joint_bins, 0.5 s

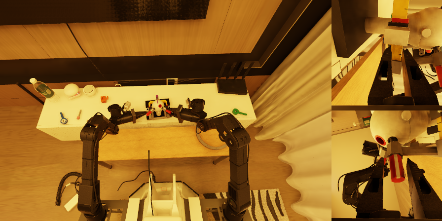R joints 24 108 -65 -37 37 69, 443 -35 154, 38 87 -30, -25 -22 -94, 26. L joints -9 122 -64 -59 -60 -62, 470 111 81, 33 -93 -15, 2 -15 99, 11. Camera 34 -14 982, 45 0 -89, -1 -100 0

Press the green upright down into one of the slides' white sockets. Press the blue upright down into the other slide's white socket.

123 120 141 124 133 127 70 163 114 157 116 102 140 133
